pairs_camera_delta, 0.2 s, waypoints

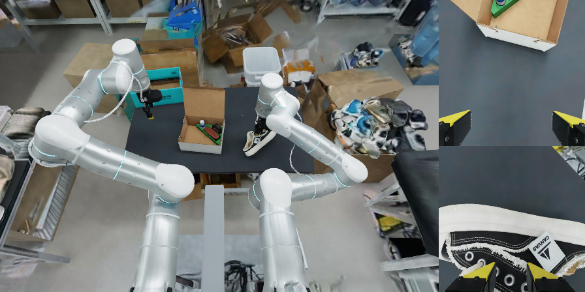R 242 -83 1395, 2 53 85, -66 64 -38, 32. L -387 -193 1306, 2 53 85, 12 84 -53, 85. Camera 1266, -2 -53 -85

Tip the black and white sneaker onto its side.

R: position x=-10 y=-6 z=+8 rotation rx=+0.0 ry=+0.0 rz=-0.2 grip=-1 | L: rotation rx=+0.0 ry=+0.0 rz=-0.1 grip=+1
